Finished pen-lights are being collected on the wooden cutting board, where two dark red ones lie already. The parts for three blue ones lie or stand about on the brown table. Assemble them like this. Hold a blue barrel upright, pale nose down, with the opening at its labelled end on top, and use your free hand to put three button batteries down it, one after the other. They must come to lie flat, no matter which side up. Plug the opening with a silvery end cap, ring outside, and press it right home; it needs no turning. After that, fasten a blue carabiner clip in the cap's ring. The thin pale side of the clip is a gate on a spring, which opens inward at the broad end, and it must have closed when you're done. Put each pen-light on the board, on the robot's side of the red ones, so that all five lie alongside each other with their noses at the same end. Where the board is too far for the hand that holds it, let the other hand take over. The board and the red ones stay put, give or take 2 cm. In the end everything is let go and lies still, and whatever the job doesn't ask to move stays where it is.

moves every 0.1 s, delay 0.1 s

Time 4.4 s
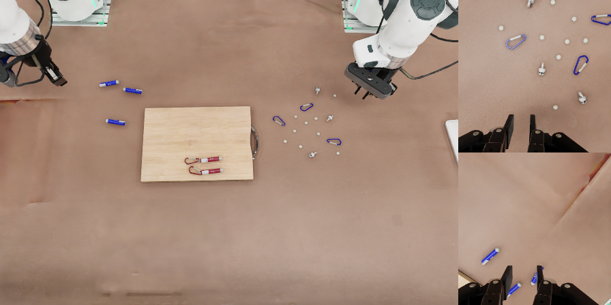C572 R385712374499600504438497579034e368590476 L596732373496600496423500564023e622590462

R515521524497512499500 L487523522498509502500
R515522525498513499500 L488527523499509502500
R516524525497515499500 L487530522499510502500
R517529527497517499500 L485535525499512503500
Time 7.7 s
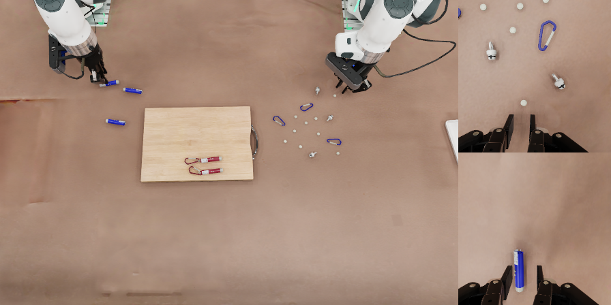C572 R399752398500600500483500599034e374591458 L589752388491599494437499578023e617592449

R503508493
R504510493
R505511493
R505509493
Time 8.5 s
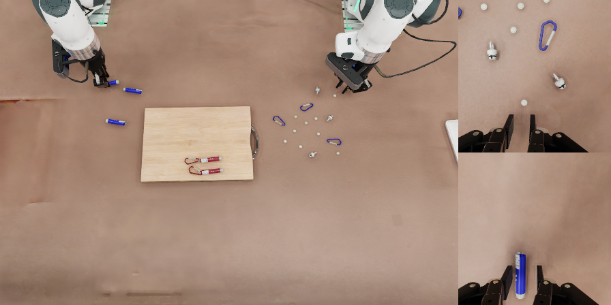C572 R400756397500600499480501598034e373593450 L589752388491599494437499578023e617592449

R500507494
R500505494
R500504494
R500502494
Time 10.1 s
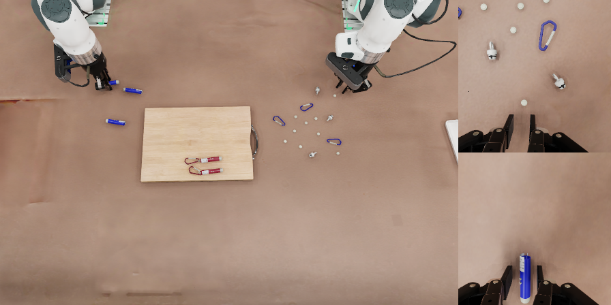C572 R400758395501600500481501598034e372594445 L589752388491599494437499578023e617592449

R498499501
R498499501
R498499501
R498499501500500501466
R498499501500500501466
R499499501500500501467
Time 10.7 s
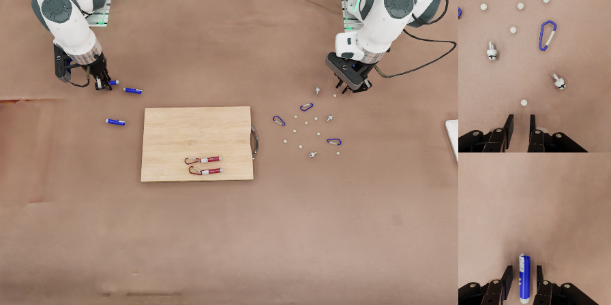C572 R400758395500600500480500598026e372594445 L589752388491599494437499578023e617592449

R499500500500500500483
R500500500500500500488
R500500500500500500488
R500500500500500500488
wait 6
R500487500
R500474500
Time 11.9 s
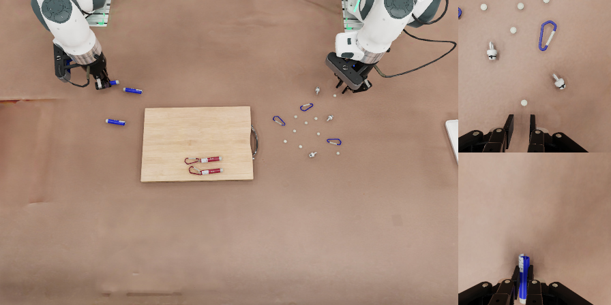C572 R400758395500600500480500598013e372594445 L589752388491599494437499578023e617592449

R502462500498499506490
R504451498495498512490
R504457497494490511490
R503467498494483508490
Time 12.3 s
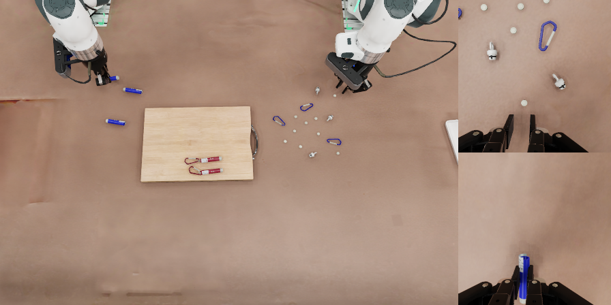C572 R402751396495600502479497598013e374592455 L589752388491599494437499578023e617592449

R502480498495477505490
R503489500497473503490
R504494502498471502490
R506495502499470501490
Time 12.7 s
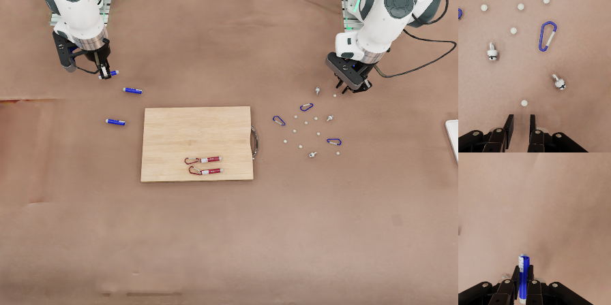C572 R404744396490599497460499592013e375590466 L589752388491599494437499578023e617592449

R507495501498470501490
R508494500497470501490
R509494499497470500490
R509494499496470500490
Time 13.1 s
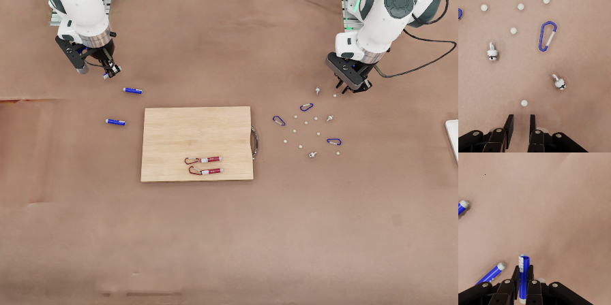C572 R407744397490599495436497577013e375590466 L589752388491599494437499578023e617592449

R509494499496470499490
R509494499496470499490
R509494499496470499490
R510493499496470499490
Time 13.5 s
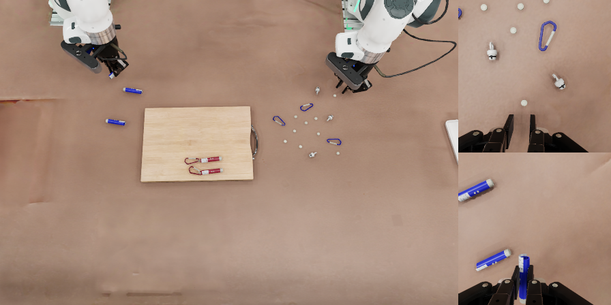C572 R410744398493599493417498556013e375590467 L589752388491599494437499578023e617592449

R510493499496469500490
R510493499496469500490
R510494499496470499490
R510494499496470499490
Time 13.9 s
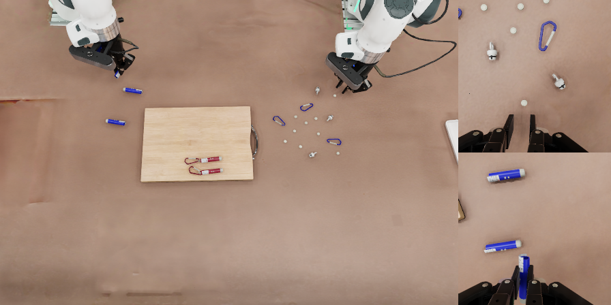C572 R414743398495599491405498530013e374590467 L589752388491599494437499578023e617592450

R510494499496470499490
R510494500496470499490
R511494500497470498490
R511494500497470498490
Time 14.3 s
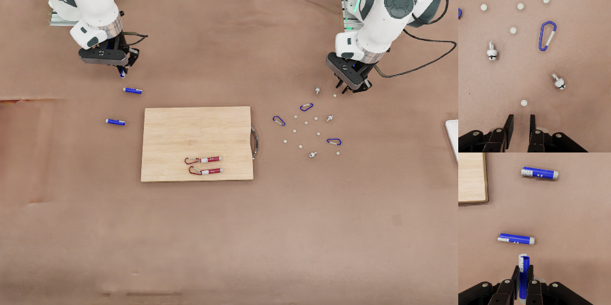C572 R417743399498599489400499502013e374590467 L589752388491599494437499578023e617592450

R512494500497470498490
R512495501497471498490
R513495501497471498490
R513496502498471497490
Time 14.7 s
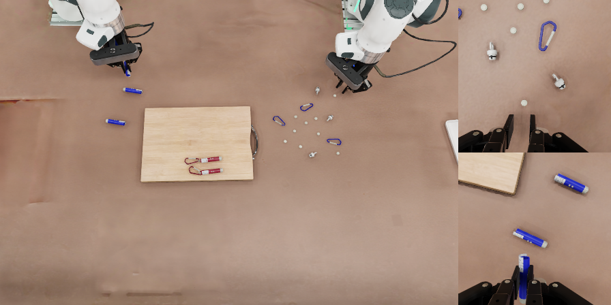C572 R420742399502599488404498473013e373590467 L589752388491599494437499578023e617592450

R514496502498472497490
R514496502498472497490
R514497502498472497490
R515497501499472497490
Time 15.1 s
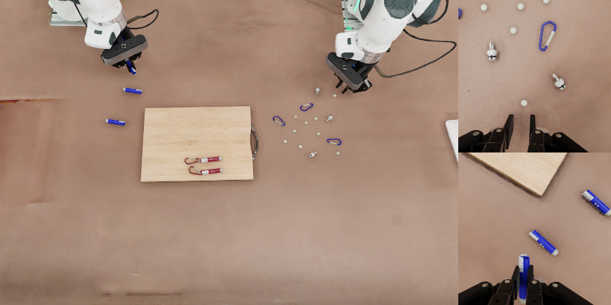C572 R424741400506599488416498446013e372590466 L589752388491599494437499578023e617592450

R515497501499472497490
R516497500499472497490
R517497499499472497490
R518497498499472497490
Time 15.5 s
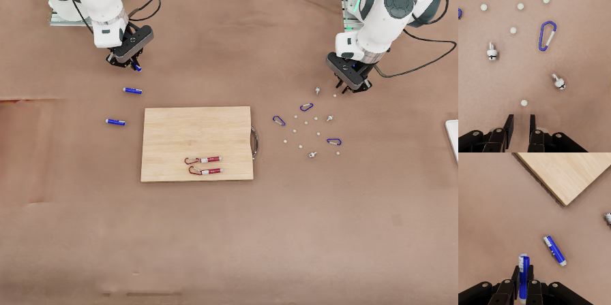C572 R427740401509599491434499424013e370590466 L589752388491599494437499578023e617592450

R518497497499472497490
R517498498500472497490
R517499498500472498490
R516500499501472498490
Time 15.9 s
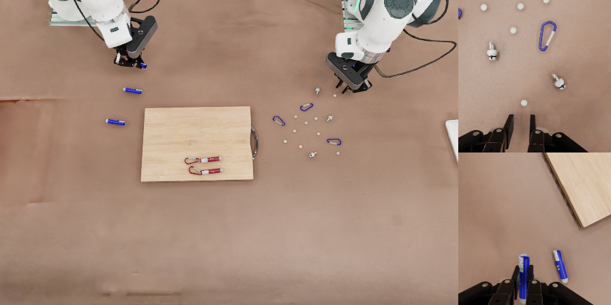C572 R430739402513599492455499411013e370590465 L589752388491599494437499578023e617592450

R517501498501472499490
R517501498501472499490
R517502498501473499490
R517502498501473498490
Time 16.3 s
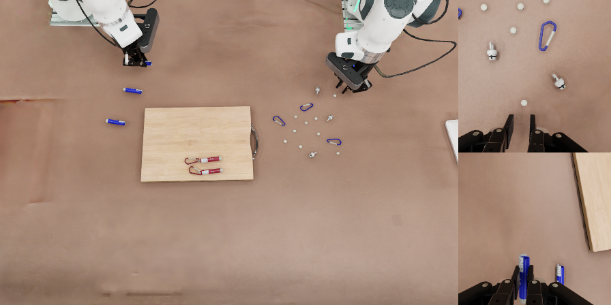C572 R434738403515599497486499401013e370590464 L589752388491599494437499578023e617592450

R517502498501472498490
R517502498501472498490
R517502498501474497490
R518502498502475495490
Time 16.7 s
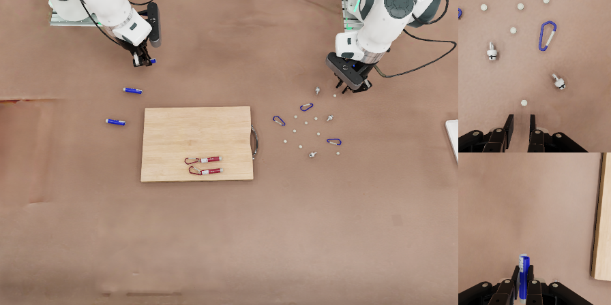C572 R437738403516599501511500401013e371590462 L589752388491599494437499578023e617592450

R518502499504481488490
R519502498506486482490
R518502497507490478490
R516501495508491476490
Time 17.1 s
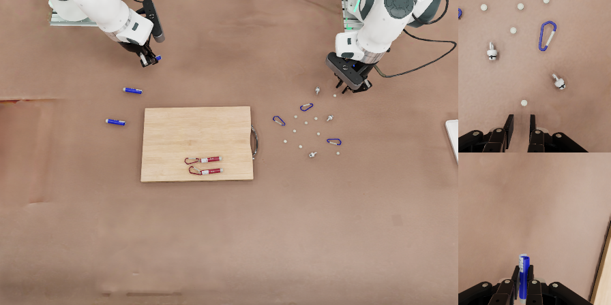C572 R442738405527596511533501406013e373591460 L589752388491599494437499578023e617592450

R517501494508492476490
R517501493509493476490
R517502492509494476490
R516503491509495476490
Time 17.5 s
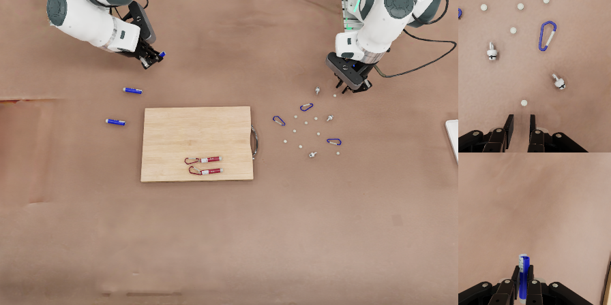C572 R446737407548584524541502409013e375592456 L589752388491599494437499578023e617592450

R514505489509495476490
R513506488510495476490
R513507487510496476490 L496502497
R514508487511496476490 L492504494
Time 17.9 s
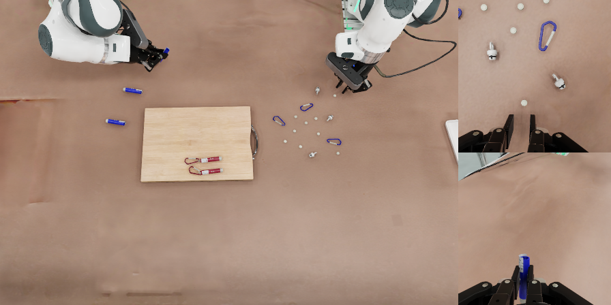C572 R450735409565566538549503413013e380594449 L589752388491599494437499578023e617592450

R514510487511496477490 L490505493
R515511488511496477490 L489506491
R515512488512496477490 L490510493
R516512488513497477490 L491513494
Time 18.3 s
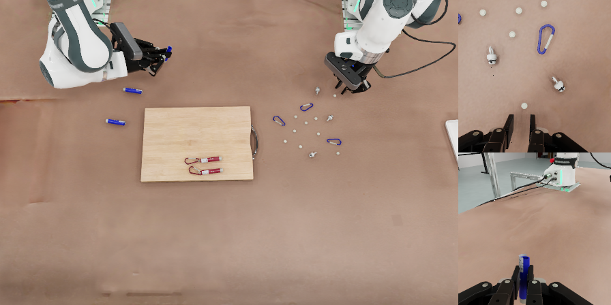C572 R453734410574546549554503416013e386600438 L588752387491599493439500579023e617592450

R516512488513497477490 L493516496
R516512489513498478490 L493518496
R514509490510499482490e462543437 L493517496
R510502490509498482490e459541444 L493517495
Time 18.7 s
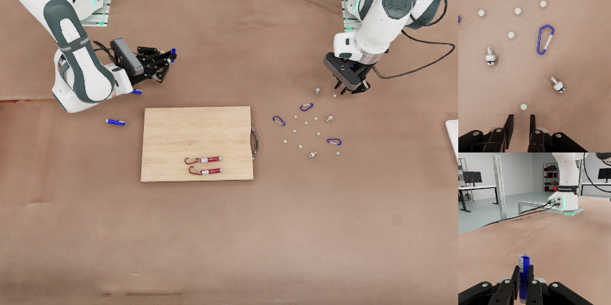C572 R457736410578522559560504420013e389612420 L588752387491599494439500579023e616592449

R507500489508498482490 L493516494
R506501492506498485490 L493516494
R507503495505498488490 L493515494
R506504497502499491490 L493515494
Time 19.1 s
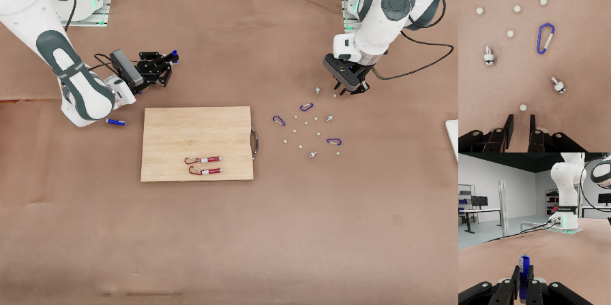C572 R459735408579505562562504421013e380622408 L588754387492599494439500579023e616593447

R505503498500500494490 L493516494
R503502497499500495490 L493516494
R501500496498501496490e482507492 L493516495
R500500495498501497490e482506492 L493515495
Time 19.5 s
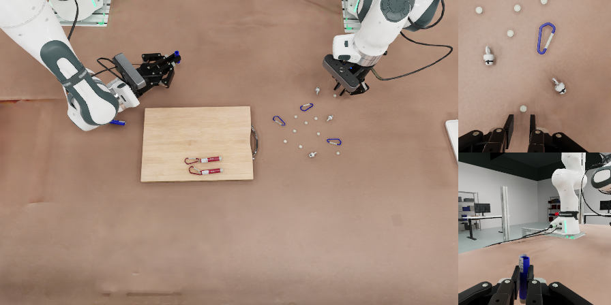C572 R460736409578501563563503422013e379626405 L588754387492599494439500579023e616593446

R500502495499502497490 L493514495
R500505496 L493513495
R501506499 L493512495
R502506502 L494513497
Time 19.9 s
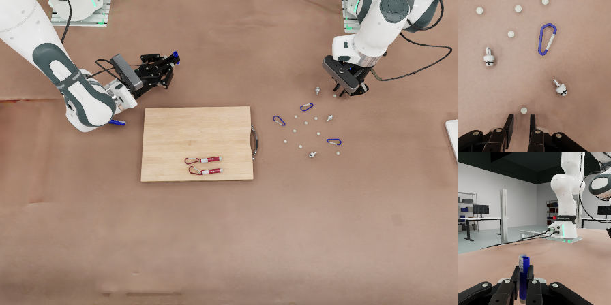C572 R459735407579499562562501421013e375627404 L588755386491599493439500579023e615593444

R503503503 L496512500
R503501502 L497510503
L499506503
L499501503
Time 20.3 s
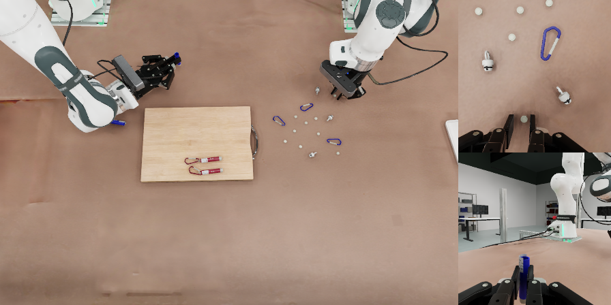C572 R460737407579498562562500421013e374628403 L586758385491599493437500578023e614595440

L500500503
L500500503
L500501503
L500502503
L500503503
L500504503
Re492498500 L500504503
Re492498500 L501504503
R499498500 L501504503
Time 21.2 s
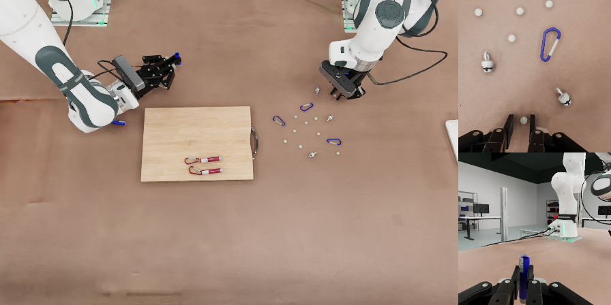C572 R460737407578499562562500422013e374628403 L586758385491599493437500578023e614595440

R500496499 L501504503
R499495499 L501504503
R498496499 L501504503
R498498500 L501504503
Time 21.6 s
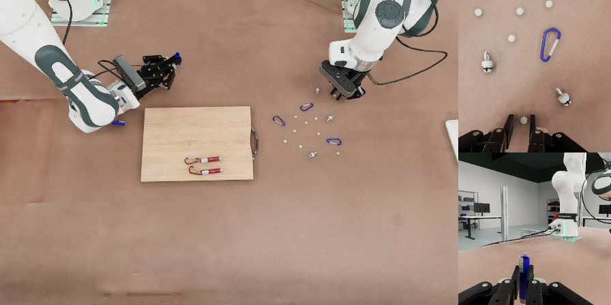C572 R460737407578500562562500422013e373628403 L586758385491599493437500578023e614595440

L501504503
R500500502 L501504503
R501500503 L501504503
R501500502 L501504503
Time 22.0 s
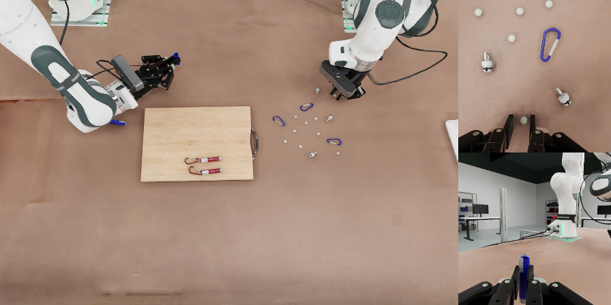C572 R460736407579499562562501421013e372628403 L586758385491599493437500578023e614595440

L501504503
L501504503
L501504503
L501504503
L501504503500501499477
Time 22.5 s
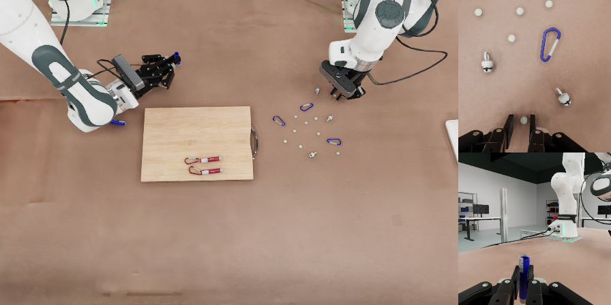C572 R460736408579499562562501421013e372628403 L586758385491599493437500578023e613595440

L501504503500501499477
L501504503500501499479
L505504502500500500493
L506502502501500500493
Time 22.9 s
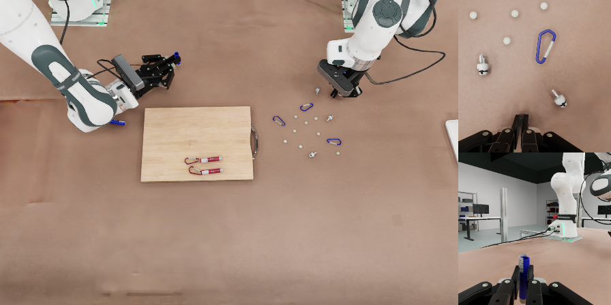C572 R460736407579499562562501421013e372628403 L585758385491599493438500578007e613595440

L506502502501500500493
L506502502
L506502502
L506502502
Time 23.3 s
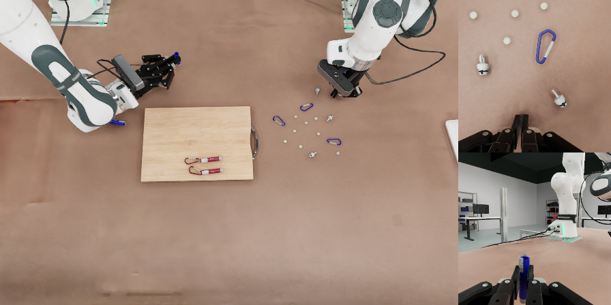C572 R460736407579499562562501421013e372628403 L585758385491599493438500578007e613595440

L506502502
L506489502
L506476502
L499460503501500499493
L491444504
L477442504499500499493
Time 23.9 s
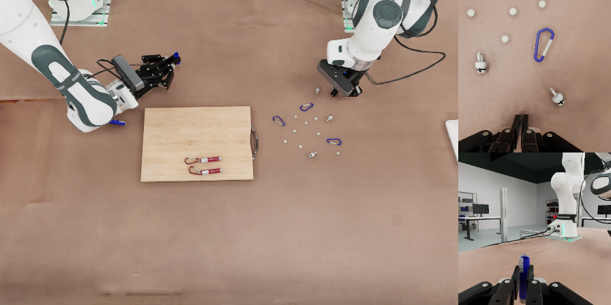C572 R460736407579499562562501421013e372628403 L584756386492600496438498578007e614594442

L467447505498500498493
L461457509
L472470508
L472476507
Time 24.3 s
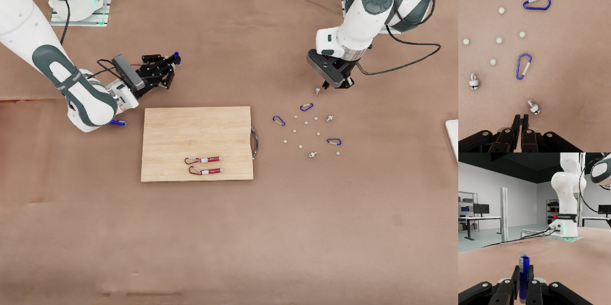C572 R460737408578499562562501422013e372628403 L573746388493600496438499578007e616591453

L471477505500500498493
L464476505
L472478503
L468479503
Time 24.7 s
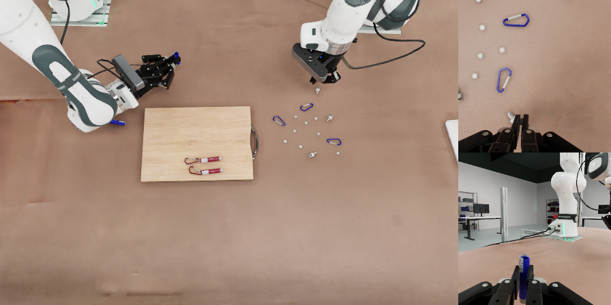C572 R460737408578499562562501422013e372628403 L563743390493600496438499578007e614591455

L467480504500500498493
L462480505
L470483503
L467484503501500498493
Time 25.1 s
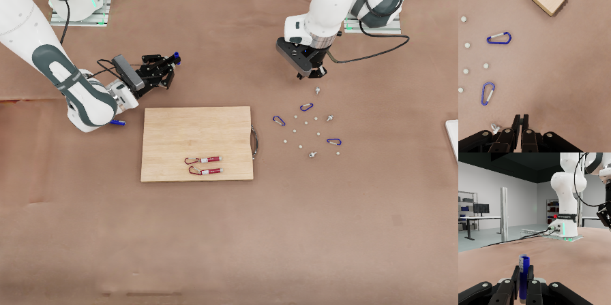C572 R460736408578499562562501422013e372628403 L553739392494600496438500578007e613591456

L465485503
L460484503501500497493
L468485502
L466485502
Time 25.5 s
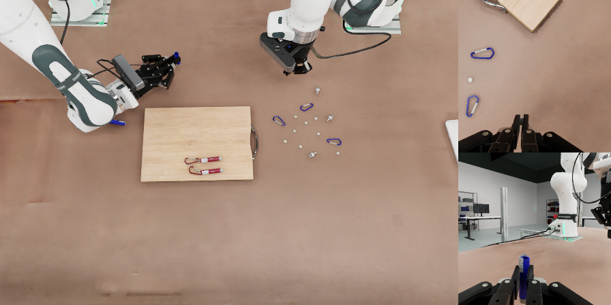C572 R460736408578499562562501422013e372628403 L542737394495600497438500578007e611592454

L465484502501500498493
L460482503
L469484502
L466483502501500497493
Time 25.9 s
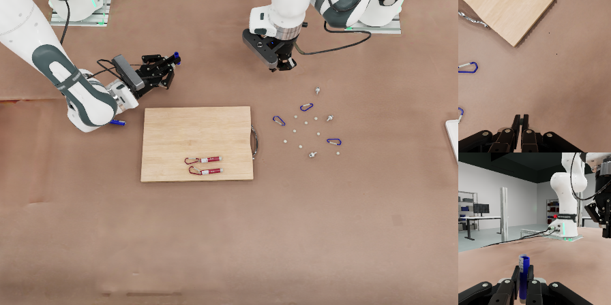C572 R460736408578499562562501422013e372628403 L531734396495600497438499578007e608593450

L465483502501500497493
L459481503501500497493
L467483501
L466483502
